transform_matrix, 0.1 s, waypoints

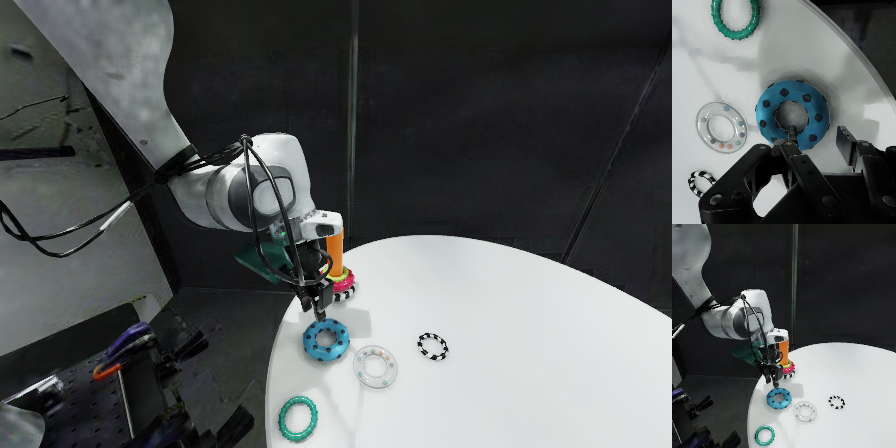R 473 -114 70, 0 -21 -98, 0 98 -21, 44. Camera 254 -417 473, 60 64 -48, 72 -69 -1
matrix: -1.000 0.000 0.000 0.473 0.000 0.978 -0.207 -0.114 0.000 -0.207 -0.978 0.070; gripper: 0.044

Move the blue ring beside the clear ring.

matrix: -1.000 -0.001 -0.006 0.474 0.001 0.980 -0.201 -0.114 0.006 -0.201 -0.980 0.042
